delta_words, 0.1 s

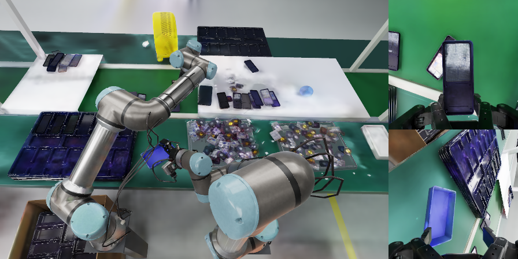R -113 898 487, -52 67 53, -47 -74 48, 88. L -56 936 883, -23 95 -21, 94 27 18, 52. Camera 1039, 2 82 57, 100 -3 0

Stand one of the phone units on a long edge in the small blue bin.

R tipaway 0 L left 4 up 1 near 26 ccw 14 tipright 1 close 17
